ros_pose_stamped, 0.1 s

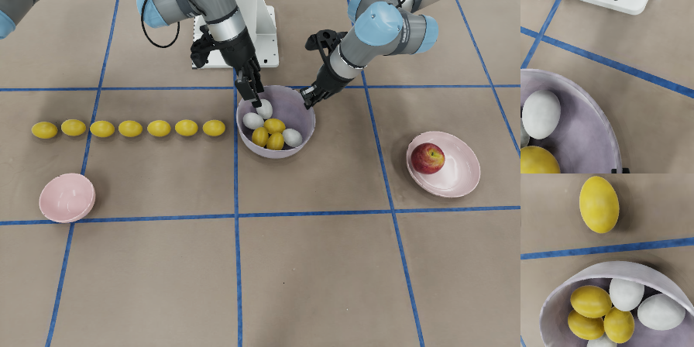R 326 53 121, 30 37 -88, -95 19 -25, 59. L 313 193 69, -11 -26 -96, -40 89 -19, 6. Camera 851 -3 802, -42 6 -91, 5 100 5
right_pose: {position: {x: 0.3262, y: 0.0526, z: 0.1208}, orientation: {x: -0.637, y: 0.730, z: 0.042, w: 0.245}}
right_gripper: {position: 0.0585}
left_pose: {position: {x: 0.3127, y: 0.1935, z: 0.0689}, orientation: {x: 0.198, y: -0.970, z: 0.116, w: 0.080}}
left_gripper: {position: 0.0061}

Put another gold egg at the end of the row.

right_pose: {position: {x: 0.3253, y: 0.0714, z: 0.1220}, orientation: {x: -0.628, y: 0.737, z: 0.045, w: 0.245}}
right_gripper: {position: 0.0586}
left_pose: {position: {x: 0.3125, y: 0.1934, z: 0.0689}, orientation: {x: 0.198, y: -0.970, z: 0.117, w: 0.080}}
left_gripper: {position: 0.0000}
